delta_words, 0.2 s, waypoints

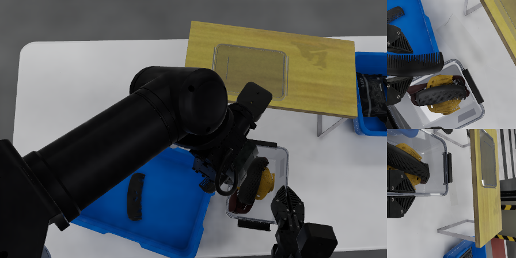R 229 742 111, 8 57 81, 99 5 -13, 4. L 83 691 150, 1 100 0, 82 -1 -57, 38. Camera 869, 4 94 33, 100 -4 0

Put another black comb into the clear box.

R right 0 close 4 L right 31 near 2 ccw 7 close 11
